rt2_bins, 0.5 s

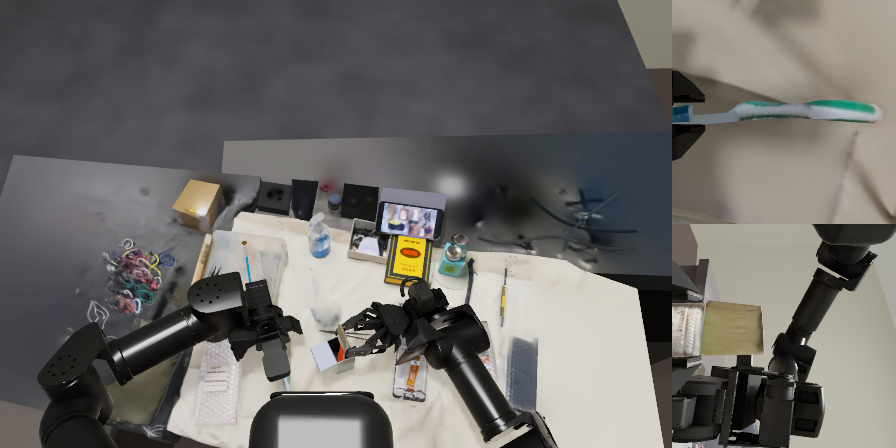R 319 -52 150, -35 91 20, 93 37 -6, 39. L 339 103 15, -18 -6 -98, -26 97 -1, 16. Camera 48 -14 1179, 46 -2 -89, -4 -100 1

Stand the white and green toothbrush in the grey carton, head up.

0 127 128 123 128 128 128 255 128 128 128 128 128 128 255
